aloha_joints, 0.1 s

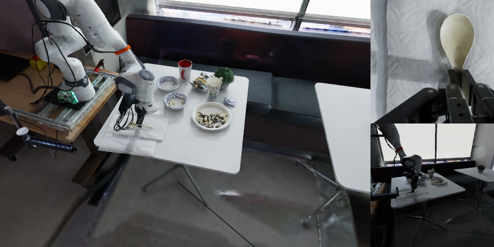R joints -22 22 11 -136 -18 145 -11, 432 -96 21, -21 -6 -98, -26 96 0, 11. Camera 955 -817 977, -23 63 -74, 94 34 0
[-0.387, 0.380, 0.185, -2.376, -0.307, 2.529, -0.184, 0.12]

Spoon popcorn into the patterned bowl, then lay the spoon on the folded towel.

[-0.388, 0.375, 0.185, -2.383, -0.306, 2.535, -0.182, 0.04]
